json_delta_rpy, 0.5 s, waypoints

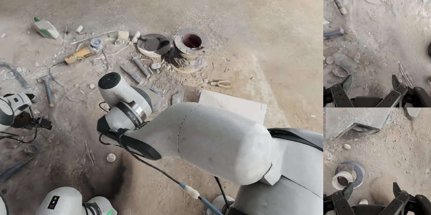R 400 147 179, -3 -2 -100, -43 -90 3, 88. L 370 569 200, 0 -1 -100, -1 -100 1, 88. Camera 150 3 893, 42 -1 -91, -1 -100 0

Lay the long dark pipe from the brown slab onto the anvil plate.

{"right": {"position": {"x": -46.2, "y": -197.2, "z": 1.4}, "rotation": {"roll": -0.9, "pitch": 1.1, "yaw": -28.7}, "grip": 0.99}, "left": {"position": {"x": 0.0, "y": 0.0, "z": 0.1}, "grip": 1.00}}
